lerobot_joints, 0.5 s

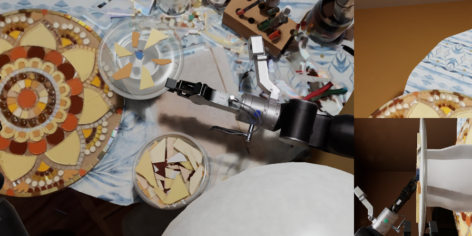R joints -30 43 -23 -116 111 1 21, 336 -92 175, 78 63 1, 1 1 -100, 21. L joints -16 19 8 -103 -28 60 8, 563 233 178, 79 -12 -60, -14 -99 1, 69. Camera 165 15 1019, 13 -9 -99, -56 -83 0
{"right_j1.pos": -29.7, "right_j2.pos": 43.0, "right_j3.pos": -22.7, "right_j4.pos": -115.7, "right_j5.pos": 110.8, "right_j6.pos": 0.6, "right_j7.pos": 21.0, "right_grip.pos": 30, "left_j1.pos": -15.9, "left_j2.pos": 18.8, "left_j3.pos": 8.4, "left_j4.pos": -102.5, "left_j5.pos": -28.2, "left_j6.pos": 60.3, "left_j7.pos": 7.6, "left_grip.pos": 100}

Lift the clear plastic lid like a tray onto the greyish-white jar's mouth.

{"right_j1.pos": -44.7, "right_j2.pos": 51.0, "right_j3.pos": -16.0, "right_j4.pos": -118.3, "right_j5.pos": 112.5, "right_j6.pos": -1.1, "right_j7.pos": 31.8, "right_grip.pos": 32, "left_j1.pos": -15.9, "left_j2.pos": 18.8, "left_j3.pos": 8.4, "left_j4.pos": -102.5, "left_j5.pos": -28.2, "left_j6.pos": 60.3, "left_j7.pos": 7.6, "left_grip.pos": 100}
